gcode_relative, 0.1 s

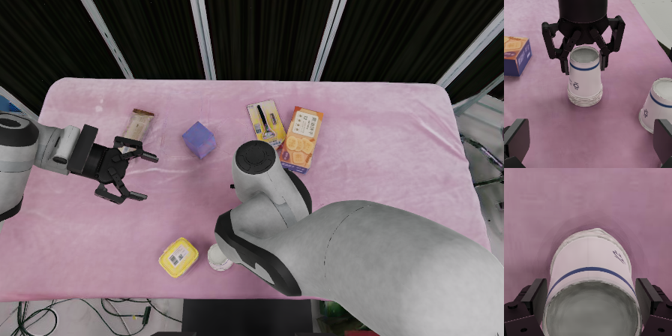R 433 -26 78, 0 -1 -100, -100 -3 0, 61. L 460 219 216, -13 -86 -50, -99 15 0, 85. Camera 233 -16 863, 37 0 -93, 1 -100 1

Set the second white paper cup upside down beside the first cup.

T1 G91 G1 X-1.1 Y-0.4 Z3.5 A-0.1 B0.1 C0.1 S60.6
T2 G91 G1 X0.0 Y0.0 Z0.0 A0.0 B0.0 C0.0 S85.0
